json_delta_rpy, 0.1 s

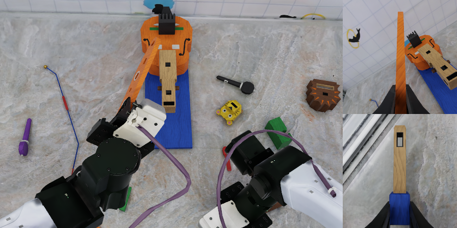R 148 -116 61, -27 37 -89, 81 58 -1, 19. L 332 73 245, 97 -11 -20, -19 -84 -51, 9. Camera 1 8 841, 47 -2 -88, 1 -100 2

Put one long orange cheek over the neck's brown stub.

{"right": {"position": {"x": 3.0, "y": 0.6, "z": 0.9}, "rotation": {"roll": 0.8, "pitch": -0.5, "yaw": 0.0}, "grip": 0.00}, "left": {"grip": 0.00}}
